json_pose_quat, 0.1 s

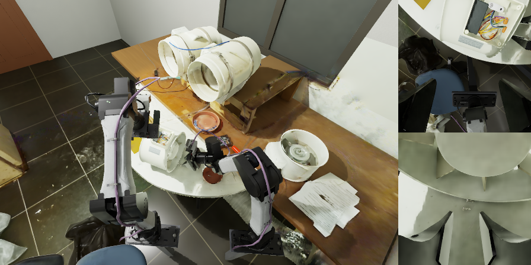R 327 116 19, 15 92 -36, 99 -17 -1, 36. L 274 254 281, 46 0 -89, 2 -100 2, 87. Camera -120 34 827, 62 2 -78, 6 -100 2
{"right": {"position": [0.327, 0.116, 0.019], "rotation": [0.370, -0.631, -0.529, -0.431], "gripper": 0.036}, "left": {"position": [0.274, 0.254, 0.281], "rotation": [0.005, 0.972, 0.012, 0.235], "gripper": 0.087}}

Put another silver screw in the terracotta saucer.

{"right": {"position": [0.338, 0.130, 0.009], "rotation": [0.358, -0.637, -0.529, -0.432], "gripper": 0.037}}
